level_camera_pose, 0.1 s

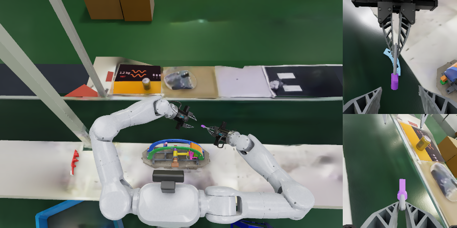R 197 1057 557, -60 50 62, 37 -52 77, 5. L 104 1018 575, 76 65 -4, -42 44 -79, 39. Camera 1317, -2 85 53, 100 2 0
R549764389440550562537448577005 L526754394576565496458544421039

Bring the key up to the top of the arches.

R547762390438547562538449577000 L526754394576565496458544421040
